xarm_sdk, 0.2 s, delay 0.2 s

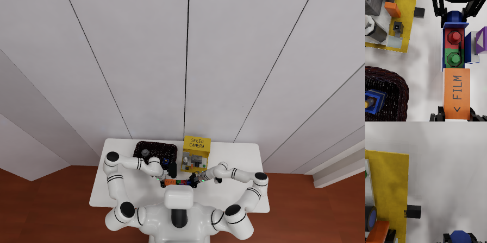R 255 -54 81, -3 50 -87, -100 -4 1, 28. L 247 109 103, -1 -10 -100, -100 -5 1, 39. Camera -96 -8 1435, 52 1 -85, 4 -100 1
right.set_servo_cartesian([255.2, -54.5, 81.4, 179.5, 29.8, -87.7])
right.set_gripper_position(383)
left.set_servo_cartesian([246.9, 109.2, 102.6, 179.2, -5.6, -87.1])
left.set_gripper_position(532)

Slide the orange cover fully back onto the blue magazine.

right.set_servo_cartesian([255.2, -54.3, 81.4, 179.5, 29.8, -87.8])
right.set_gripper_position(3)
left.set_servo_cartesian([248.1, 99.0, 102.1, 179.3, -5.7, -87.1])
left.set_gripper_position(0)
